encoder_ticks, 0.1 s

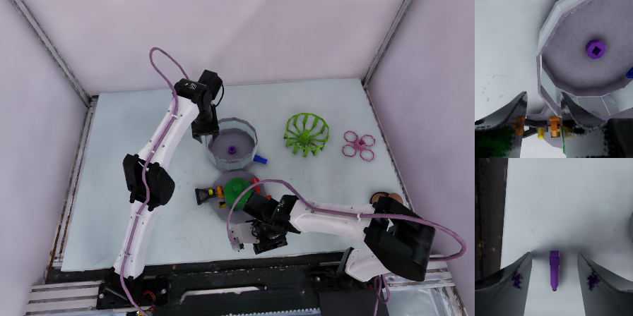R joints 57 87 43 -36 -11 -48, 131 -99 17, -6 25 -97, 97 26 1, 44. L joints -28 145 150 -83 -9 -30, 447 80 122, 27 2 -96, 6 -100 0, 32. Camera -91 5 923, 49 -2 -87, -7 -100 -1
2701,3034,2537,1637,1924,1507,44,1731,3696,3757,1108,1948,1706,32

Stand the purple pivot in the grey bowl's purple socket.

2701,3034,2537,1637,1924,1507,44,1730,3696,3755,1108,1948,1705,33
